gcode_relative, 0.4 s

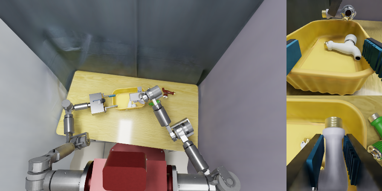R 516 -10 100, 44 13 -89, 19 -98 -4, 23. L 472 161 73, 27 -95 -13, -96 -27 0, 74. Camera 76 -43 1124, 39 0 -92, 3 -100 1

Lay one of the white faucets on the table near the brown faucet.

T1 G91 G1 X-1.4 Y-4.6 Z7.3 A0.1 B0.1 C0.1 S0.0
T2 G91 G1 X0.0 Y0.5 Z0.0
